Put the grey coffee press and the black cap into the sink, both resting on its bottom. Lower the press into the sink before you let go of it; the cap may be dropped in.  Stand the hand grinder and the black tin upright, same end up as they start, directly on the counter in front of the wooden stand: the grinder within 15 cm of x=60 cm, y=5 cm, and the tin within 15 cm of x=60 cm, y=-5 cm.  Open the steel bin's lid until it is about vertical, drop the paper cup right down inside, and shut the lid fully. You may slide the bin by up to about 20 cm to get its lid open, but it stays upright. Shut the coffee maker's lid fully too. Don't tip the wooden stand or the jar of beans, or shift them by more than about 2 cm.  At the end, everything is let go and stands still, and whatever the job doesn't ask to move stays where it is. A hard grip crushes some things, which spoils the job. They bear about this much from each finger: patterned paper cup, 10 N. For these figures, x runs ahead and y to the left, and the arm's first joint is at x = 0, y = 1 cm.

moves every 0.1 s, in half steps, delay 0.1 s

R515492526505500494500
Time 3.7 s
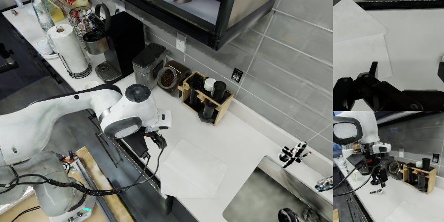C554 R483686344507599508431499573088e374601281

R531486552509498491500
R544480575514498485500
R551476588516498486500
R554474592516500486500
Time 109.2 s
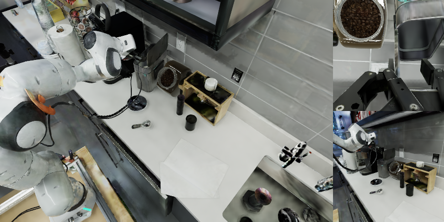C554 R465663456542568560419499559040e395599314

R529496471505472494466
R532496479505472494476
R536496488505472494486
R534498524505480494500
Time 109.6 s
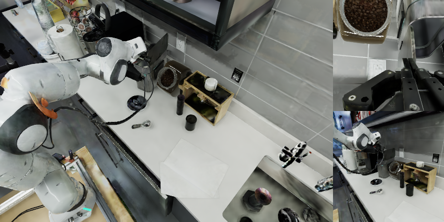C554 R472662453534566567412499547002e397599313

R532500558503488494500
R521502563502494496500
R505506581
R492508590
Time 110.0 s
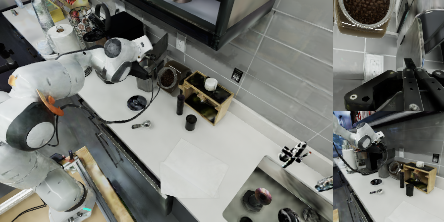C554 R476662457531565570409499541000e400600316

R490504573
R467512567
R447518561
R438520554
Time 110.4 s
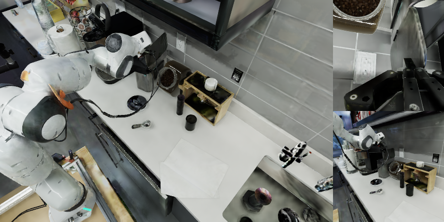C554 R473663466531565570408501539000e404602322

R434534551
R436548547
R445552540
R454560533
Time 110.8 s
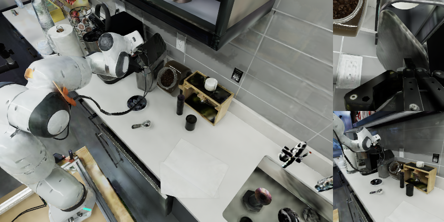C554 R463667473531565570408501539000e404603326

R465560526
R474558521
R478550516
R483540512
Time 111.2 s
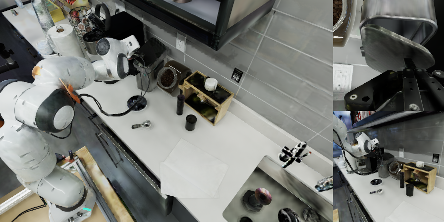C554 R458676476531565570408501540000e405605330

R485532508
R487526507
R489524505
R489524505
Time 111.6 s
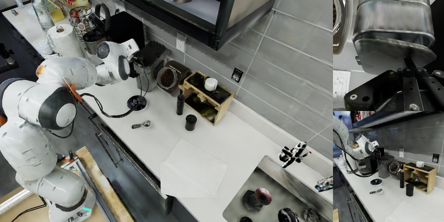C554 R457680477531565570408501540000e405606332

R489526505
R489526505
R490522503
R492514503
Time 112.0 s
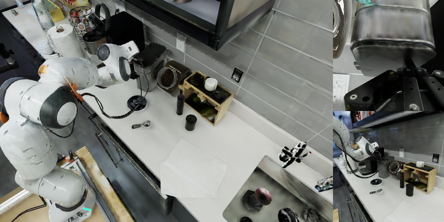C554 R457683478531565570408501540000e406607334

R492512501
R492512501
R492512501
R492512501
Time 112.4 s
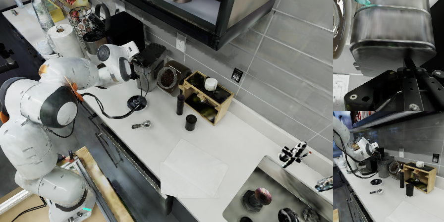C554 R457683478531564570408501540000e405607334

R492512501
R492512501
R492512501
R492512501
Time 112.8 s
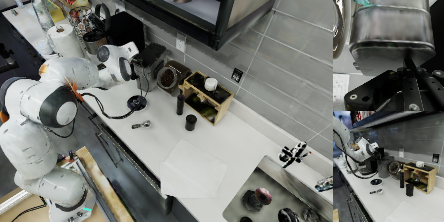C554 R456683478532564571409500541000e405607334

R494512499
R494512499
R496512500
R496512500
R488466497
R482420496502498502500
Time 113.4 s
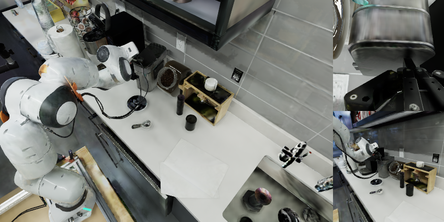C554 R456683478531563571409500541000e405607334

R479392524513500509500
R489370547527500515500
R497374566534500518500
R501388581540500520500
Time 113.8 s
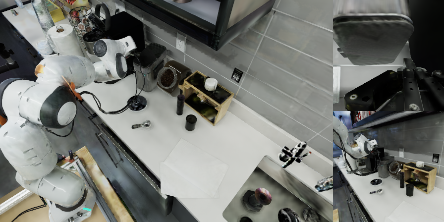C554 R451673484527560576409489541000e406606333

R500400593540496524500
R499406600539494528500
R491406600535488534500
R488400595530484537500
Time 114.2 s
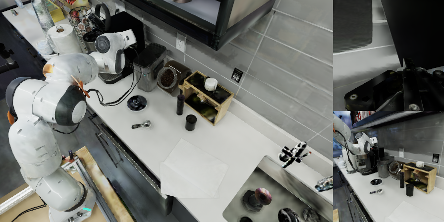C554 R446662496517549585412469536000e411610337

R481400586524480541500
R477402578518478542500
R470406569513474544500
R463410564509472543500
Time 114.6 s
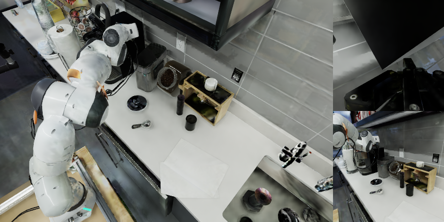C554 R439652507500543590419447525000e424618341

R457418566510472537500e540562543
R450426567509476531500
R456436558508480521500
R445446558507486513500
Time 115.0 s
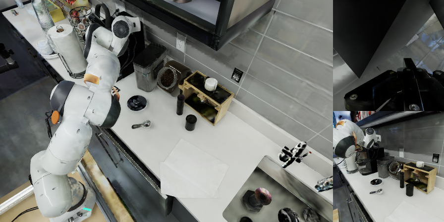C554 R432646516482540590429432516000e430626346

R443452560508490505500
R443458564506494501500
R442460566506496499500
R465458548
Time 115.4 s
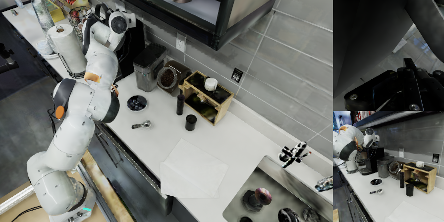C554 R422645525476537590431428512000e427631354

R489458529
R500448500
R484442480
R462436460499500490500
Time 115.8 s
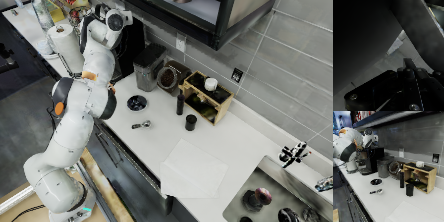C554 R418643530476536590432428511000e423634359

R450428440498502482500
R436434421495504475500
R426444407493506469500
R443462417493506473500
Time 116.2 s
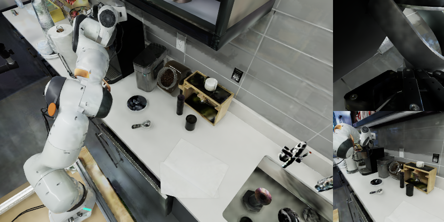C554 R411637526478537590428431510000e420628355

R449478414491508473500
R455490411491510471500
R470492424493510475500
R468498422493510475500
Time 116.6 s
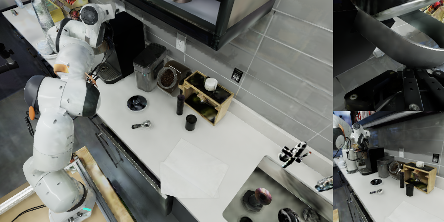C554 R402635519482541589422439513000e414619349

R470502424495508475500
R474502429494508477500
R479504433494506479500
R484500440496506481500
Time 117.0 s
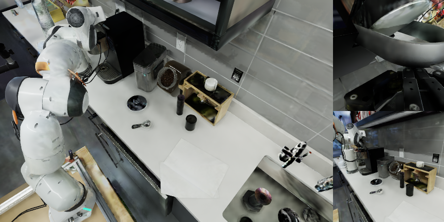C554 R396639512489546588417447517000e407612343

R492498447498506484500
R497494453498506486500
R499492458499504488500
R494498459497504490500
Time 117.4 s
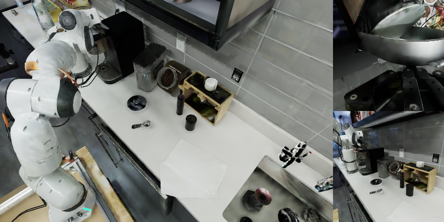C554 R393641507494548588414453519000e403609339

R490504459495504491500
R486508458495502491500
R483514456493502491500
R482514458493502491500
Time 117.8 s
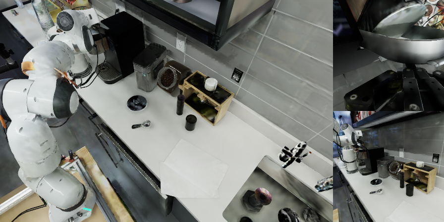C554 R393640506496547588413455520000e402608338

R480516460493500493500
R480516460491500493500
R480516462490500495500
R480518462490500495500
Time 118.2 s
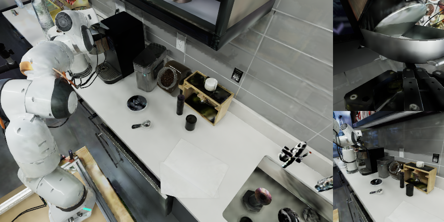C554 R393640506497547588412457520000e401608338

R480518462490500495500
R480518462490498495500
R480518462490498495500
R480518462490498495500
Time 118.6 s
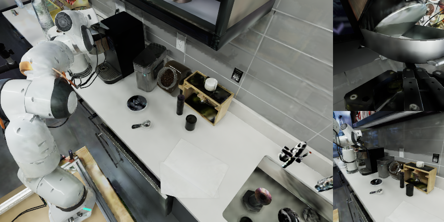C554 R393640506498547588412456521000e401608338

R497496475490498495500
R513472487490498495500
R539462476490498495514
R564450467493498493509
R560450466497498494507
R564460449497500490526
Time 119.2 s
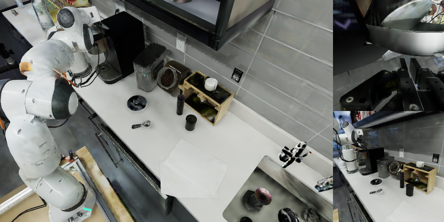C554 R398638505497549587413456522011e402607337

R553474437497500488529
R550484427496500485525
R535486435496500485516
R529488437496502483540
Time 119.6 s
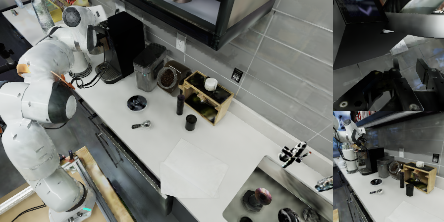C554 R407636501499550587412458523035e403605332

R524490442496502481540
R524492444498502482540
R526490448498502482537
R527488453500502482528
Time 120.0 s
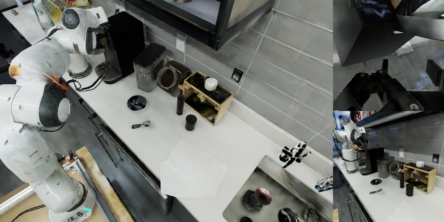C554 R410637496503551586411462525065e401603328

R525486456500502484518
R525484458500502484509
R524484460500502484500
R524484460500502484500
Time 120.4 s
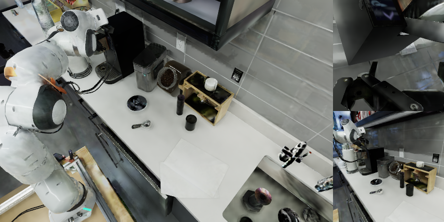C554 R412638493505552585410465527088e399602326

R522482466500502484500
R517482470500500486500
R515480473501500488500
R513480475501500488500
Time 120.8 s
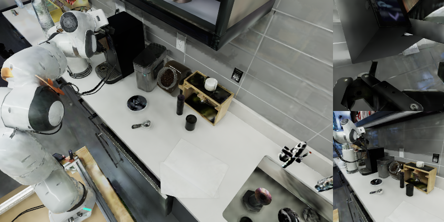C554 R413639491507552585410467527088e398602324

R513480477501500488500
R513480477501500488500
R510482481501500490500
R504488486501500494500
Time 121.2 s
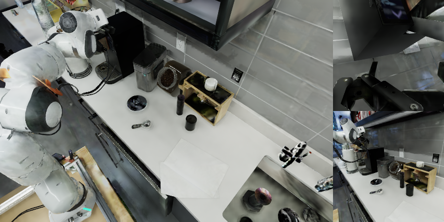C554 R414637490509551585409470527088e397601323

R499496492
hold
R498502502
R499502506
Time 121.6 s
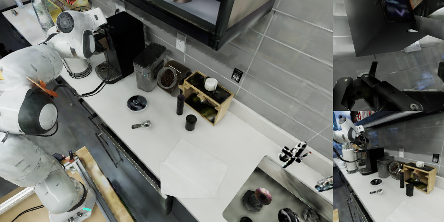C554 R415636488510551585408473527088e396600321

R499500506
R499498506
R499498506
R499498506
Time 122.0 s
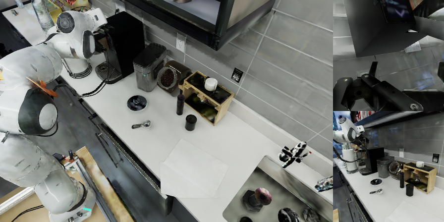C554 R415636488510551585408472528088e396600321

R499498506
R499498506
R499498506
R499500506
R499498506
R500498504
hold
